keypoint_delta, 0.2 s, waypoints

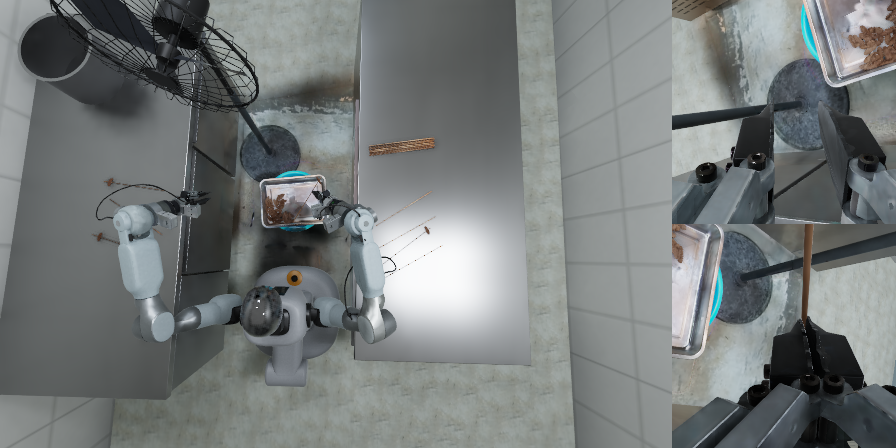R -95 1172 262, -57 65 50, -20 -70 69, 2. L -507 1160 246, 43 79 44, -19 56 -81, 22. Camera 2109, 0 99 11, 100 0 0

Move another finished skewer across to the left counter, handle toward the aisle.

R475507499484484500487490494 L509502495520491495520483501
